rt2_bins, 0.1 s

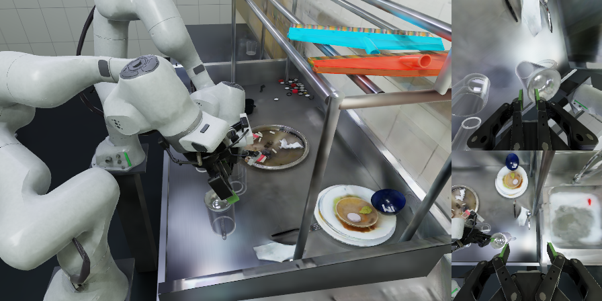R 368 -276 357, 48 1 -88, 2 -100 0, 87. L 373 -48 133, -12 -30 -95, -49 -81 32, 30. Camera 284 -774 850, 11 79 -61, 99 -13 1

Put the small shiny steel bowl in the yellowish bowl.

0 128 128 128 128 128 128 1 128 128 128 128 128 128 169
